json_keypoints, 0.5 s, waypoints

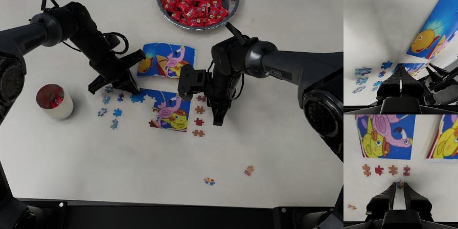R 294 -111 15, -2 -2 -100, 99 -12 -2, 20. L 329 96 17, -22 -56 -80, 36 -81 46, 0. Camera -1 -4 704, 36 1 -93, 2 -100 0
{"right": {"points": [296.9, -108.7, 135.1, 274.5, -108.2, 15.6, 314.0, -113.1, 14.8]}, "left": {"points": [355.8, 163.0, 113.0, 333.1, 88.3, 21.3, 325.9, 104.5, 12.1]}}

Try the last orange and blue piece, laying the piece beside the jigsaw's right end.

{"right": {"points": [196.7, -91.7, 165.1, 170.2, -87.5, 45.7, 217.4, -98.7, 44.7]}, "left": {"points": [355.0, 163.7, 108.7, 332.5, 90.8, 15.5, 325.4, 107.2, 6.6]}}
